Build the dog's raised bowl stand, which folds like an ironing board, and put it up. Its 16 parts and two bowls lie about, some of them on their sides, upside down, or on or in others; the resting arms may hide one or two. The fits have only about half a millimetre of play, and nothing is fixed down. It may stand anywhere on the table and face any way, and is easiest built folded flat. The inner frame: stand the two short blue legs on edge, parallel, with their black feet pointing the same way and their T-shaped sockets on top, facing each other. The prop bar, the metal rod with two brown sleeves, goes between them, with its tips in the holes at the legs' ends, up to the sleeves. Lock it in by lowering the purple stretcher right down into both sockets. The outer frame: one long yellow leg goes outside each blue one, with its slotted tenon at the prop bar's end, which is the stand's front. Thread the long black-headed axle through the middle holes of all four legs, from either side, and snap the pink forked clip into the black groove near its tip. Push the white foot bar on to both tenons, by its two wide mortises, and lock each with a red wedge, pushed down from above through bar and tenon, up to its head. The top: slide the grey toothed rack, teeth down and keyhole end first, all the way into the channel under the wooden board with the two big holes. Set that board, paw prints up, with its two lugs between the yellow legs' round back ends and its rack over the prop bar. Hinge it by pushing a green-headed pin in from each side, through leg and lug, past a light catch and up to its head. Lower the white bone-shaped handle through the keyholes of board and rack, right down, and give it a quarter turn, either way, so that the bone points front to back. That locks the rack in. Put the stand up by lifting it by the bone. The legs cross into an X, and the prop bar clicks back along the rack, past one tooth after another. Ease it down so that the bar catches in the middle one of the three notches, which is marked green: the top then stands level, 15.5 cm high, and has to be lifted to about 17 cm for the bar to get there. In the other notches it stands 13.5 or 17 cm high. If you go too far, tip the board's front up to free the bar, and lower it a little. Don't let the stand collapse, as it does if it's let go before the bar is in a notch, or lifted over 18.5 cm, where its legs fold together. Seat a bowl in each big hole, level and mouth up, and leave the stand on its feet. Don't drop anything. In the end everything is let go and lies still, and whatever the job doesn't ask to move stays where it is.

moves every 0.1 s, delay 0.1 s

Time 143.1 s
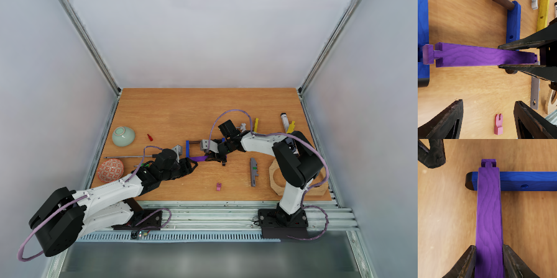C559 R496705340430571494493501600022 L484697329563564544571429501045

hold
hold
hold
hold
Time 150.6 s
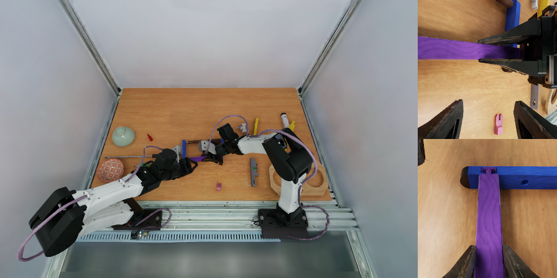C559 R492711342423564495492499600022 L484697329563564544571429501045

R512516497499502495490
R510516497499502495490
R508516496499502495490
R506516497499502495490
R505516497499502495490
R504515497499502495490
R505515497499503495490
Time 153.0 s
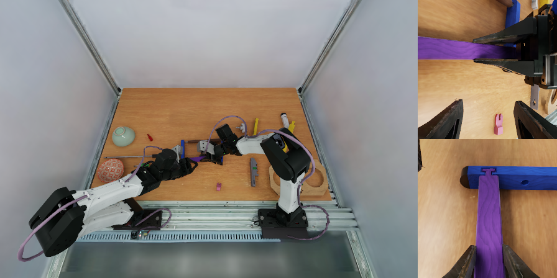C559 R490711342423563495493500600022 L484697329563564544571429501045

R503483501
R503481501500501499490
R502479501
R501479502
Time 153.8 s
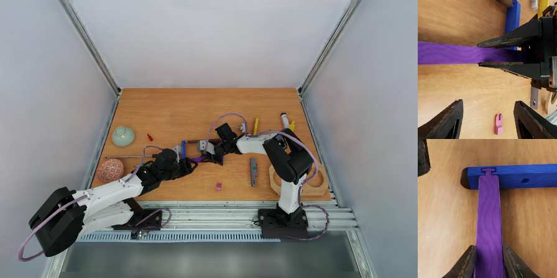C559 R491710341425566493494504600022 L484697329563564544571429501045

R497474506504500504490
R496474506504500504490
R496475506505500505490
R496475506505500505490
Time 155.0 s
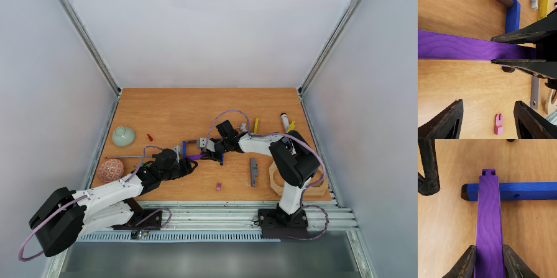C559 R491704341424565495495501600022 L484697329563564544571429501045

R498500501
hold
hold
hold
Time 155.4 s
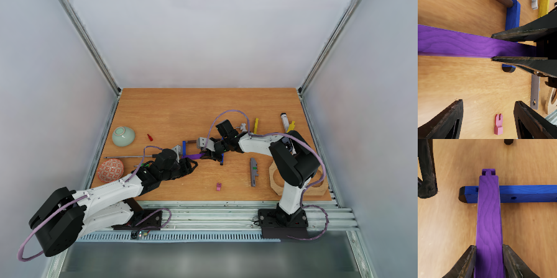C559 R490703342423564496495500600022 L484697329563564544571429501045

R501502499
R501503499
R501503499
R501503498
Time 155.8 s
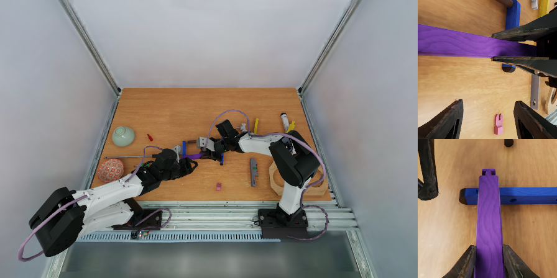C559 R490703342423564496494500600022 L484697329563564544571429501045

R501503499
R501503499
R501503499
R501503499
R503504499499499498490
R506506498499498497490
R507507497499498497490
R508507497499497496490
R507506498500498497490
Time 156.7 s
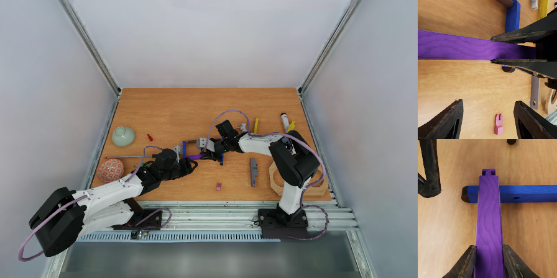C559 R491703341424565494493501600022 L484697329563564544571429501045

R506505499500498497490
R505504500
R504503500
R504503501
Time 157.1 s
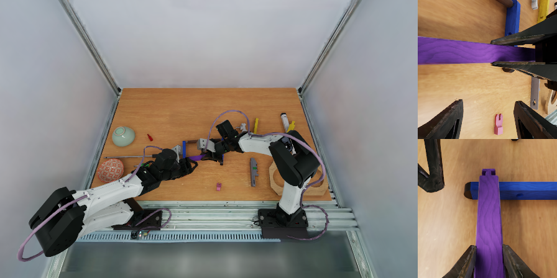C559 R491704341425565493492501600022 L484697329563564544571429501045

R504502501
R503502501
R502502501
hold
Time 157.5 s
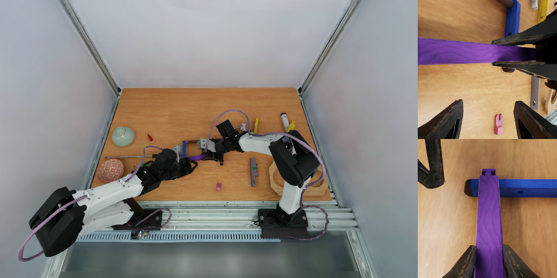C559 R492704341425566493491501600022 L484697329563564544571429501045

hold
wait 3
R500496501
R500493501
R500490501
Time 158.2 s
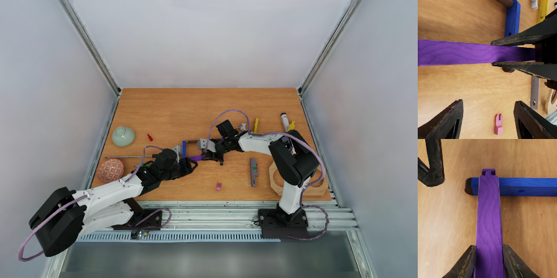C559 R492705341426566492491501600022 L484697329563564544571429501045

R500494501
R500498501
R500502501
R500503501
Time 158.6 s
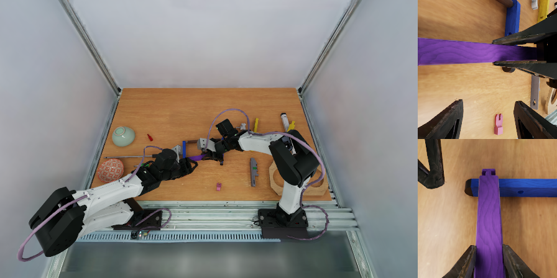C559 R492704341426567492491502600022 L484697329563564544571429501045

R500503501
R500503501
R500502501
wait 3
R501503499
R502503498
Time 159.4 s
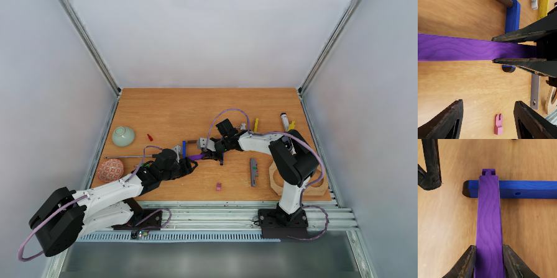C559 R491704342425566493491500600022 L484697329563564544571429501045

R502504497
R503504497
R502503498
hold
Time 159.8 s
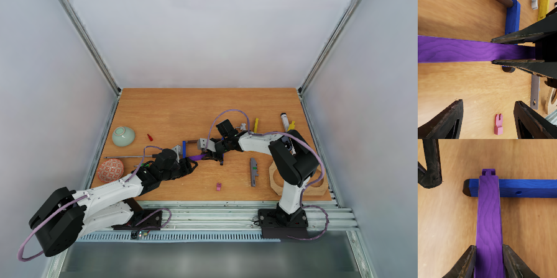C559 R492705341425566493491501600022 L484697329563564544571429501045

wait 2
R501502500
R501503500
R501504500
R500505500
R499505500
R499505501
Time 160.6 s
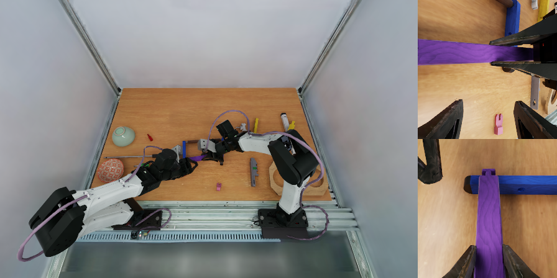C559 R492706341426566493491501600022 L484697329563564544571429501045

R500506500
R500507500
R500507500
R499505501
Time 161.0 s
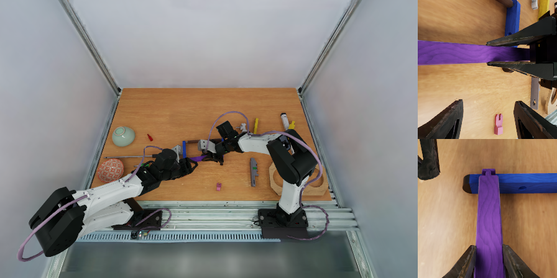C559 R492707341426566492491502600022 L484697329563564544571429501045

R499504501
R500505500
R500505500
R500504500
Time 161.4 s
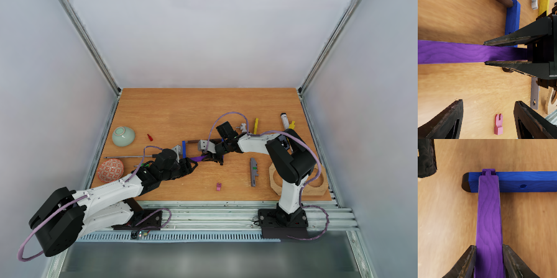C559 R492708341425566493491501600022 L484697329563564544571429501045

R500504500
R501503499
R501503499
R501503499
R501503499
R501503499
R501502499
R501502499
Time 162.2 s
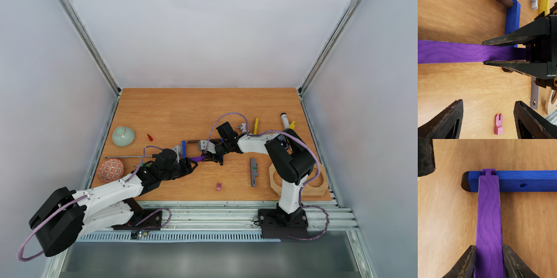C559 R492708341425566493491500600022 L484697329563564544571429501045

R501502499
R501502499
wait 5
R501502499
R501502500499500501490
R502502499
R502503499
R502502499
R502502499
R502501499
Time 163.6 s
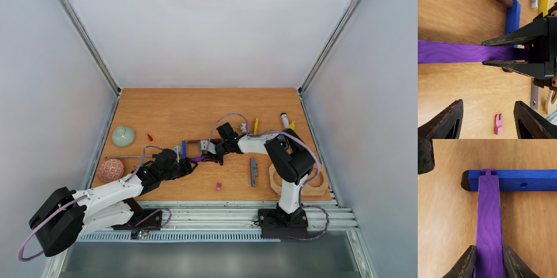C559 R492709341424565493491500600022 L484697329563564544571429501045

R502501499
R502501499
hold
hold
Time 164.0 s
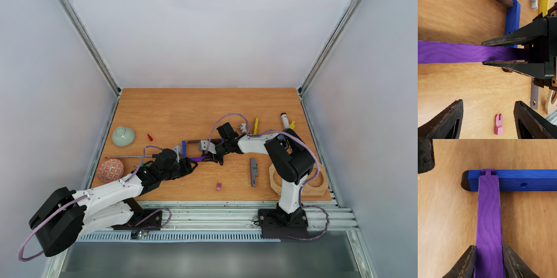C559 R492709341424565493491501600022 L484697329563564544571429501045

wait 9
R501501499
R501502500500500501490
R502503499
R502503500
R501503500
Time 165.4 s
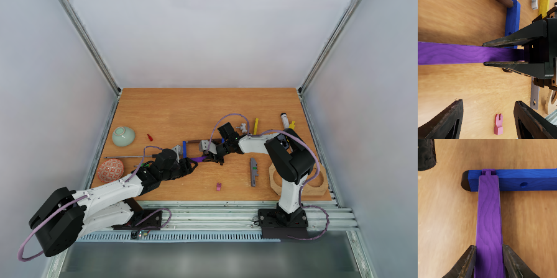C559 R493709341424564492491502600022 L484697329563564544571429501045

R501504501
R501505501501500501490
R501507501
R500509501
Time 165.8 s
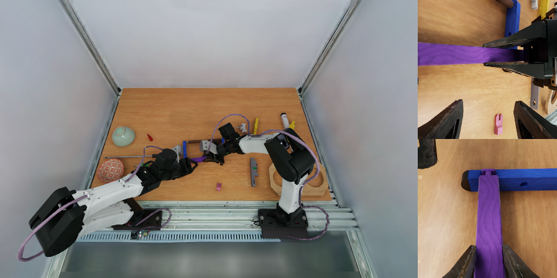C559 R493710341423563492491502600022 L484697329563564544571429501045

R500509501501500501490
R500511501
R500510501
R500512501
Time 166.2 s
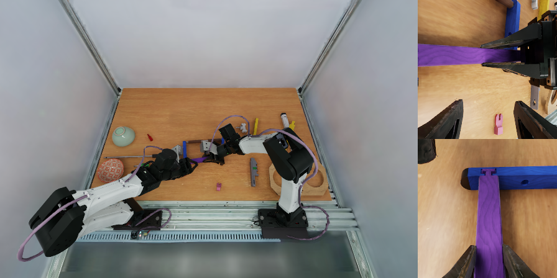C559 R493711341422562492491502600022 L484697329563564544571429501045

R500513501
R500513501
R501513501
R502514501
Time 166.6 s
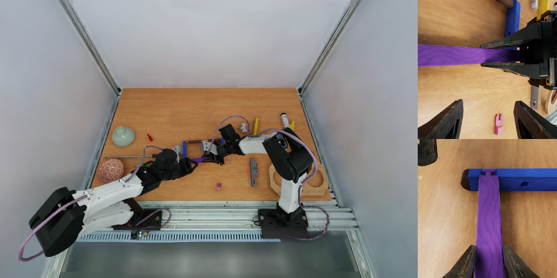C559 R493710341421561491490502600022 L484697329563564544571429501045

R502514501
R502514501
R502514501
R502514501
R502514501
R502515500500501499490
R502516499500500501490
R501513499
R501511499
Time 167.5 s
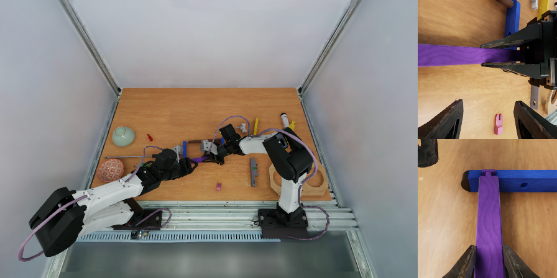C559 R493710341420559491490502599022 L484697329563564544571429501045

R501512500
R501513500
R501513500
R501513500
R501513500
R501513500
R501513500
R501513500
R501509500
R501505500
R501501500
R501498500
R501494500501500499490
R501490500
R501487500
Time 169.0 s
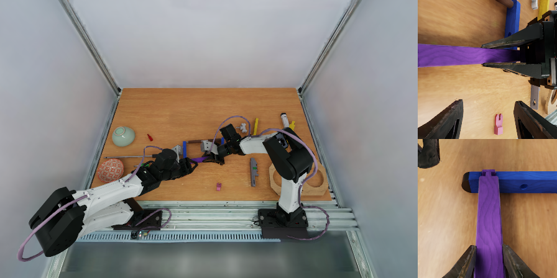C559 R493710341420559491490502599022 L484697329563564544571429501045

R500484500
R499482501
R498479502503500502490
R497476503503499502490
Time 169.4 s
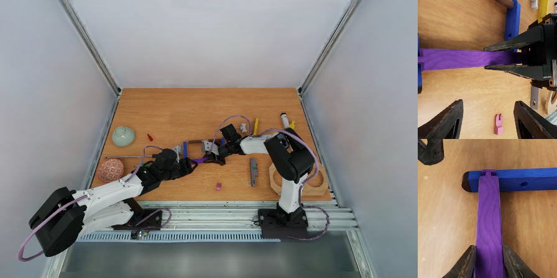C559 R494710340421560490491505599022 L484697329563564544571429501045

R496475504504499503490
R495475505505499504490
R493476507506499504490
R492476508506499505490
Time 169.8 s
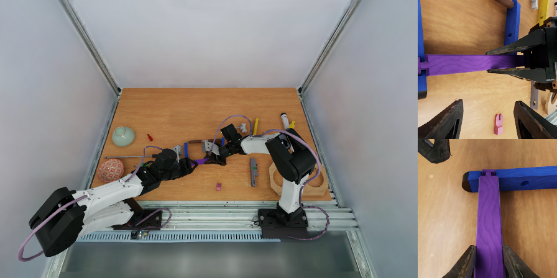C559 R495710338422561488491508599022 L484697329563564544571429501045

R492476508506499505490
R492476508506499505490
R492477509507499505490
R491478510507499505490
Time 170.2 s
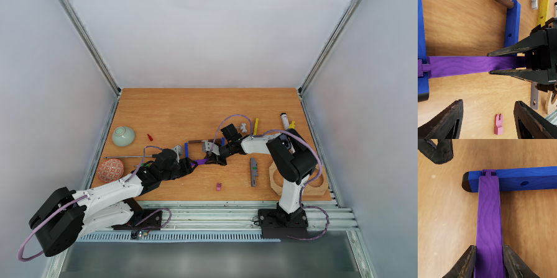C559 R496709338422562488491508599022 L484697329563564544571429501045

R491481510507499505490
R493487507505499504490
R496495503503499503490
R497500501
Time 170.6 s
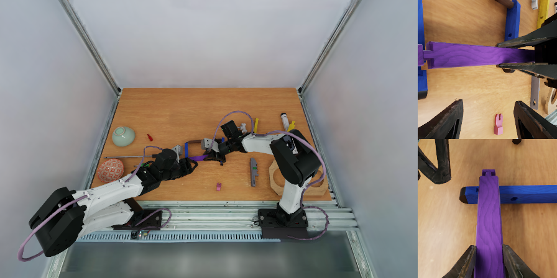C559 R494704340421560491491503600022 L484697329563564544571429501045

R497500500
R498501500
hold
R500502498
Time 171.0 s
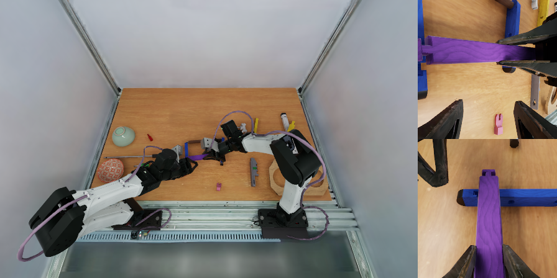C559 R493703341420559492491501600022 L484697329563564544571429501045

R500503497
R501503497
R501503497
R501504497
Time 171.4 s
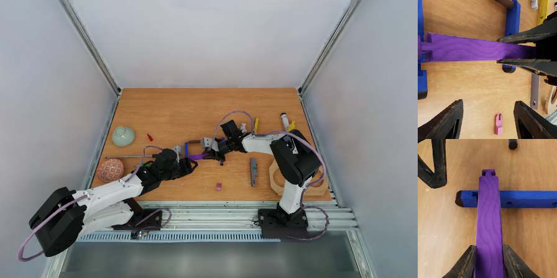C559 R493703341419559492490500600022 L484697329563564544571429501045

R501503497
R501504497
R501504497
R501504497
R502504498
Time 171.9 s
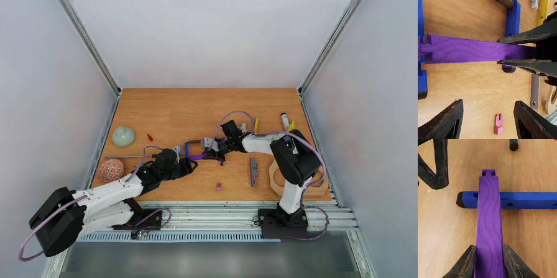C559 R493703341419558492490501599022 L484697329563564544571429501045

R502504498
R504505497499499498490
R505506495499497497490
R507506494499496496490
R508506492499495495490
R506504494499497496490
R504502498499498497490
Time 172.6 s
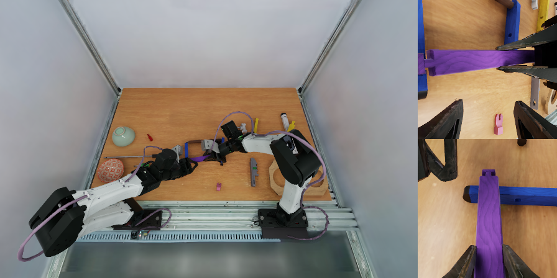C559 R495705339421560488486501599022 L484697329563564544571429501045

R502500501
R502499502
R501499502
R501499503
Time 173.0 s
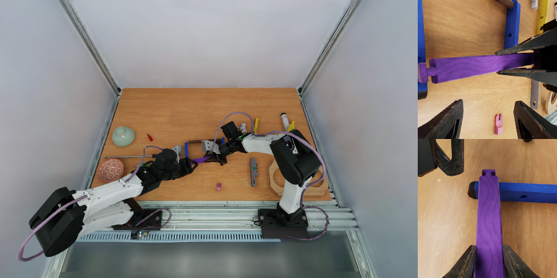C559 R495705338422561487485501599022 L484697329563564544571429501045

R500498504
R500498504
R500498504
R500500502
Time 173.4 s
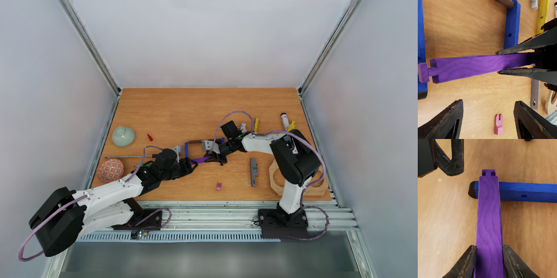C559 R495705338422562487485502599022 L484697329563564544571429501045

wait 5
R499495502
R499492503
R499490504
R500492502
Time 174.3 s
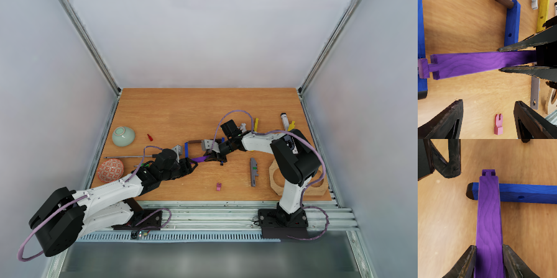C559 R495704339422561487485502599022 L484697329563564544571429501045

R502498500
R502503499
R502506499
R502507499
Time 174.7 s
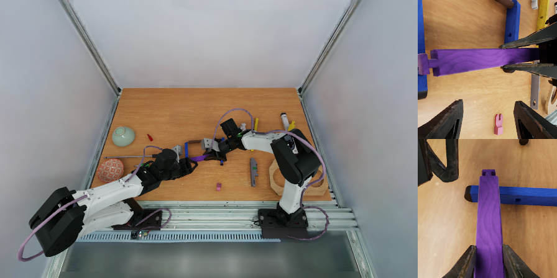C559 R495703340422562487485502599022 L484697329563564544571429501045

R502507499
R502505499
R502504500
R502503500
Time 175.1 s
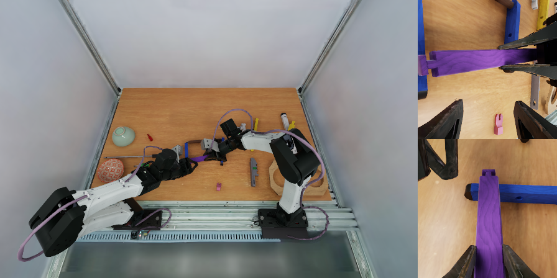C559 R495704340423562487485503599022 L484697329563564544571429501045

R502503500
R501503499
R502504498
R502504497
R502503497
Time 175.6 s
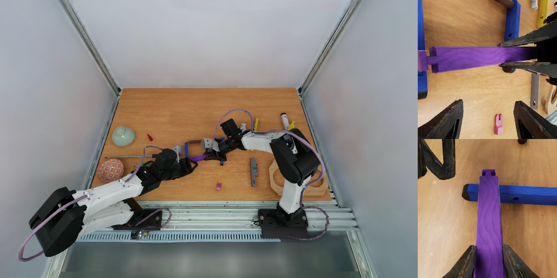C559 R495704340422561488485501599022 L484697329563564544571429501045

R501502498
hold
hold
hold
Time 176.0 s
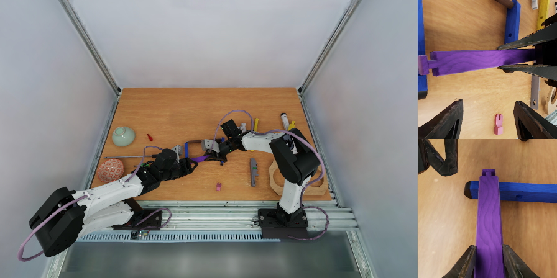C559 R495705340422562487485502599022 L484697329563564544571429501045

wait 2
R500501500
R500502500
R500504500
R500505500
R500506500
R500506500
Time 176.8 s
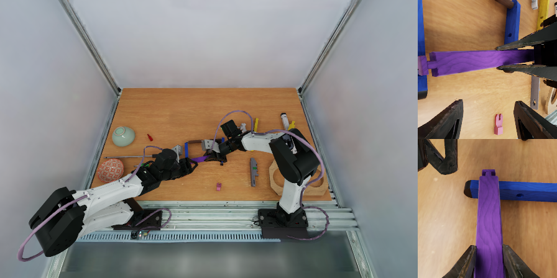C559 R495706340422562487485502599022 L484697329563564544571429501045

R500506500
R500506500
R500506500
R499505500
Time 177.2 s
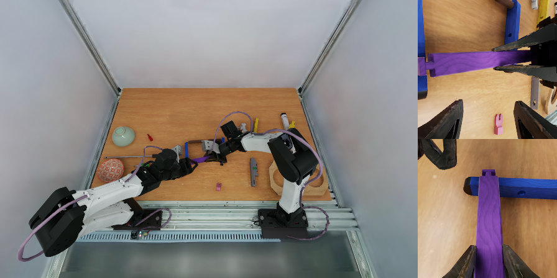C559 R495707339422562487485502599022 L484697329563564544571429501045

R499505501
R500506501
R500505500
R500504499
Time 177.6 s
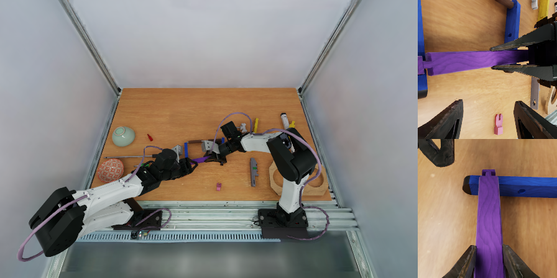C559 R495708340422561487485501599022 L484697329563564544571429501045

R501504499
R501504499
R501504499
R501503499
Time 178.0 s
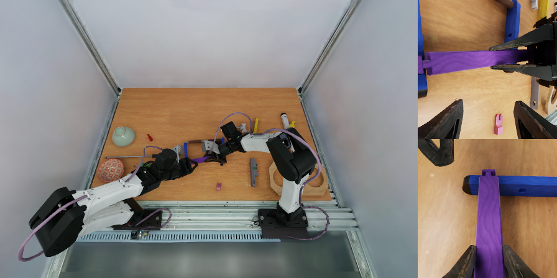C559 R495708340422561488485501599022 L484697329563564544571429501045

R501503499
R501502499
hold
hold
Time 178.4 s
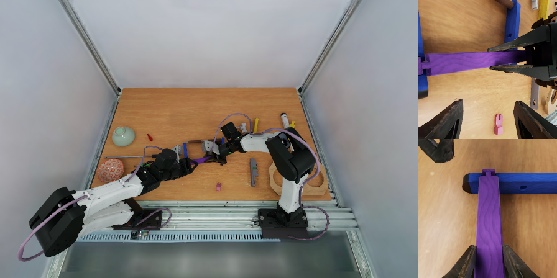C559 R495709340422561487485502599022 L484697329563564544571429501045

hold
R499500499
R498500498
R497501498
R497501498
R497501498
R496501498
R496501498500500500490
R495501497
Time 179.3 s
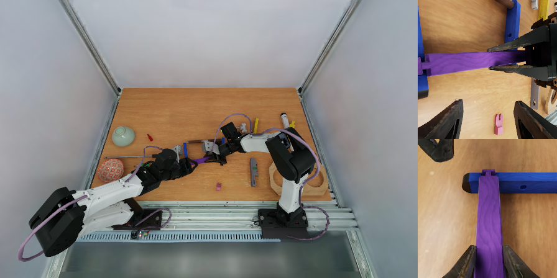C559 R495709340422561487485501599022 L484697329563564544571429501045

R494501497
R494502497
R494501497
R495501497
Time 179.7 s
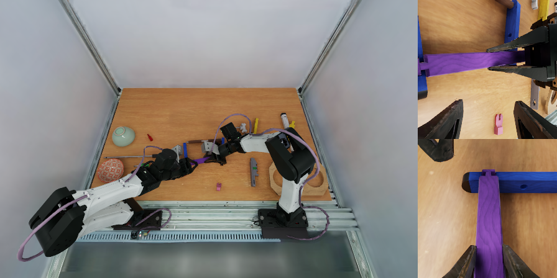C559 R495709339422561487485501599022 L484697329563564544571429501045

R495501497
R495500497
R495500498
R497499499
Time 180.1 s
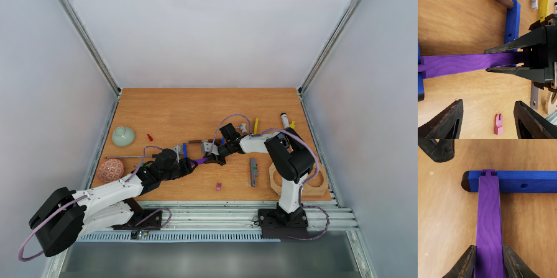C559 R494710339422562487485501599022 L484697329563564544571429501045

hold
hold
hold
hold
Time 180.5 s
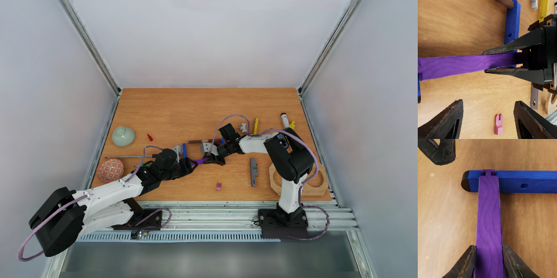C559 R493710339422561487485502599022 L484697329563564544571429501045

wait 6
R499500500500500501490
hold
R498501499
R498502498499500501490
R498503497
R498503496
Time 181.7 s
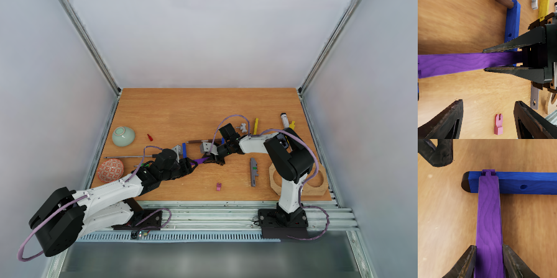C559 R493710339421561488485500599022 L484697329563564544571429501045

R499505497498499502490
R500506498
R500507498
R501507497498499503490
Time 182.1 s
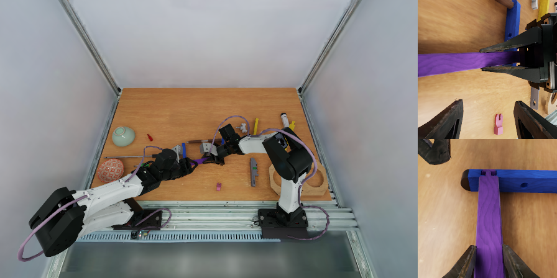C559 R492710339421560488485500599022 L484697329563564544571429501045

R502510497
R502512497
R503515497
R505518496497501498490
